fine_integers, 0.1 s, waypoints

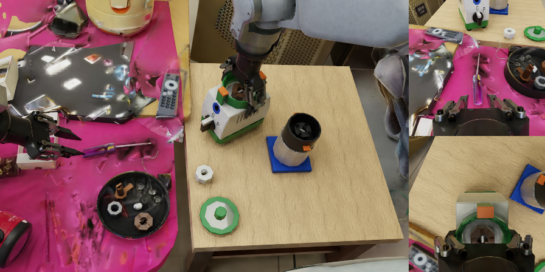R 549 -20 87, -1 -1 -100, -89 -46 2, 80. L 468 311 45, 16 -69 -71, -97 -22 -1, 33. Camera 3 205 869, 50 -16 -85, -9 -99 14
54864,-2010,8726,26749,-16165,-83,7999,46786,31139,4471,19807,-15854,8268,3307

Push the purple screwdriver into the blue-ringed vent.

55401,-2154,8337,26725,-16404,34,3990,46813,31090,4485,19804,-15719,8300,3400
